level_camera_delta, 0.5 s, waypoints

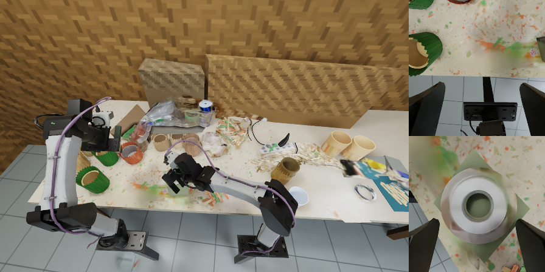R -121 743 372, -64 63 43, 56 -1 83, 87. L -387 578 414, 1 88 48, 100 0 -3, 87. Camera 903, 1 76 65, 100 -1 0

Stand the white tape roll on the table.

R475491517503500505500
